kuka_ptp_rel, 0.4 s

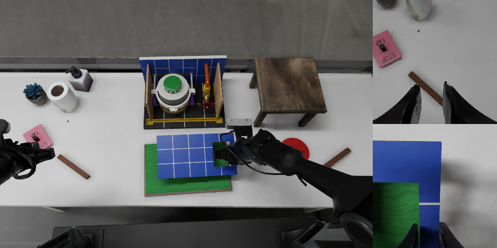R joints 33 89 -44 -7 34 36, 250 -146 74, 24 10 -97, 6 -99 -9, 15. L joints 27 49 -53 -16 65 25, 210 358 283, 59 8 -80, 12 -99 -1, 20. Camera 3 5 849, 42 -1 -91, -2 -100 0

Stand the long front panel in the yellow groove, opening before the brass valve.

R: PTP_REL {A1 -4.47, A2 -10.39, A3 11.62, A4 -5.36, A5 -17.36, A6 -0.59}
R: GRIP(0.0)
L: PTP_REL {A1 -0.07, A2 0.31, A3 -0.18, A4 -0.58, A5 0.06, A6 0.45}
L: GRIP(20.5)
